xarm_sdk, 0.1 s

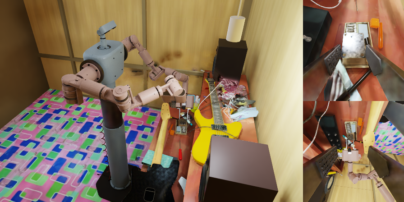R 522 -47 307, 2 52 -85, -99 -13 -11, 62. L 550 143 54, 15 -65 -74, -98 -18 -4, 50. Camera 781 -1244 1170, -28 78 -56, 94 34 0
right.set_servo_cartesian([522.5, -46.8, 306.8, -172.9, 30.6, -79.0])
right.set_gripper_position(645)
left.set_servo_cartesian([550.2, 143.0, 54.3, -176.6, -41.8, -81.8])
left.set_gripper_position(517)

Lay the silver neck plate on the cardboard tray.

right.set_servo_cartesian([522.7, -46.7, 306.8, -172.9, 30.6, -79.0])
right.set_gripper_position(638)
left.set_servo_cartesian([549.8, 157.2, 41.1, -176.5, -42.7, -80.8])
left.set_gripper_position(367)
